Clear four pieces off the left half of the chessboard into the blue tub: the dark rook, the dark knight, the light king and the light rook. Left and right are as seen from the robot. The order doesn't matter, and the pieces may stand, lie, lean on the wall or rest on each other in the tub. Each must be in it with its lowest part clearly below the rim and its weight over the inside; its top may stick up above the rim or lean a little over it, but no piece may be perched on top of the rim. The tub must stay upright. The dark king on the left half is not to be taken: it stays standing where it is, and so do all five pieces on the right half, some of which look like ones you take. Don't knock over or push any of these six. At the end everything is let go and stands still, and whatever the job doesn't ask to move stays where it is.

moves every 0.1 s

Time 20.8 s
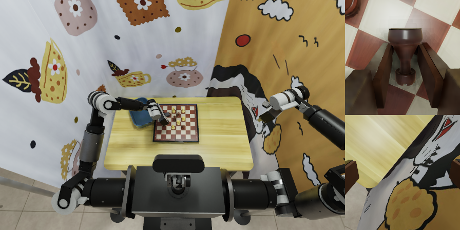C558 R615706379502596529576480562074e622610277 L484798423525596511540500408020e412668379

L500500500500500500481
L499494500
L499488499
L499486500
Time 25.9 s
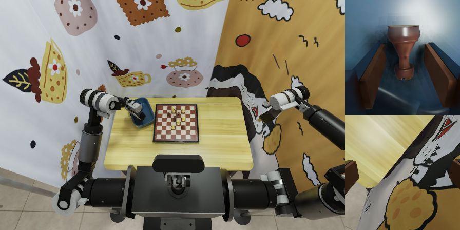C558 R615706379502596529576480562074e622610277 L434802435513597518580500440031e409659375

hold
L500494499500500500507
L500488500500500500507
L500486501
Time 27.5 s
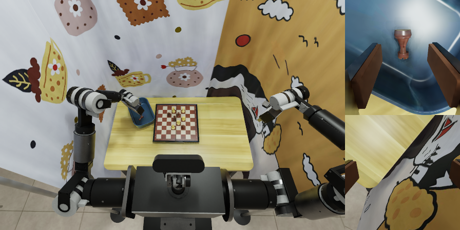C558 R615706379502596529576480562074e622610277 L434784435513597518580500440037e403648368

Le494501501
hold
hold
hold
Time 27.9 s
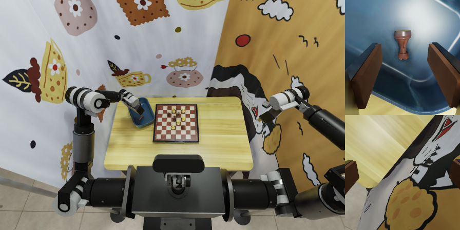C558 R615706379502596529576480562074e622610277 L434784435513597518580500440037e402649369

hold
hold
L514501497500505499500e501502502
L550505488501518498500e507508506
L590507476502533496500e516514510
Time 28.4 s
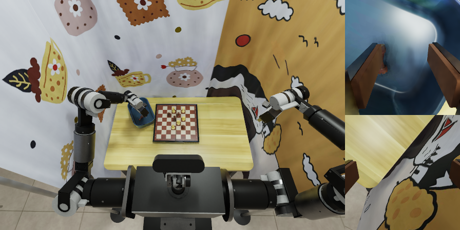C558 R615706379502596529576480562074e622610277 L450785431519597516566499425037e404651370

L613504462503541493500e521519511
L615499452504540492500e522519510
L597496452504534492500e519517508
L562496467503522494500e513512505
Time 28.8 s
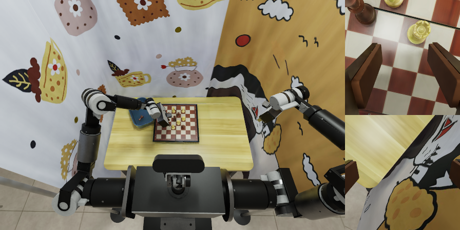C558 R615706379502596529576480562074e622610277 L492785412536593507519500402037e412658374

L523498487501508498500e505505502
L504499497
hold
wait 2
L501506501
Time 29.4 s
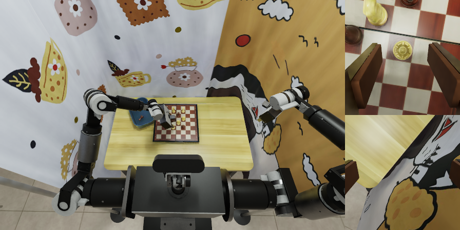C558 R615706379502596529576480562074e622610277 L496785410537593505514500401037e413659374

L503512501
L503514501
L503514501
L503514501e498514508
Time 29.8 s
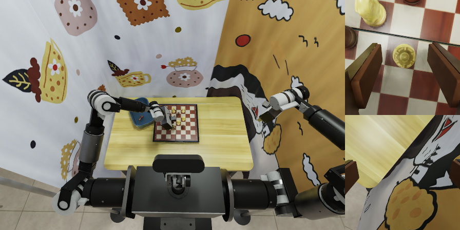C558 R615706379502596529576480562074e622610277 L497790411537593506515500401037e415663376

L503514500e496515509
L502508500
L500502500500500500463
L500500500500500500463
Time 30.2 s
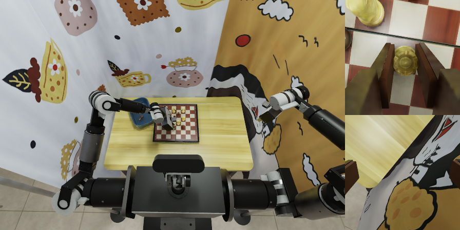C558 R615706379502596529576480562074e622610277 L498793411537593506515500401016e414666378

L500500500500500500485
L500500500500500500485
L500500500500500500485
L499494500
L499488500
L499486500
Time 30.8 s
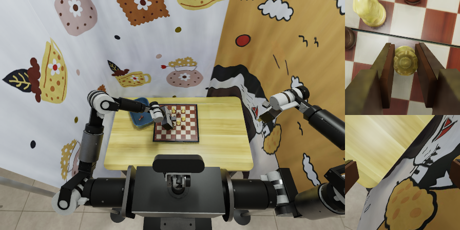C558 R615706379502596529576480562074e622610277 L497791411537593505515500401016e413665377

L498486500e486497501
L498487500e485499502
L499487499
L499486499
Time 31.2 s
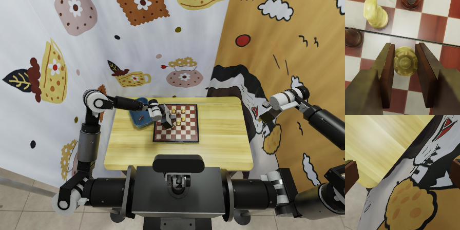C558 R615706379502596529576480562074e622610277 L497784411537593505515500401016e409663377

L498486500
L498486500
L499487500
L500493500
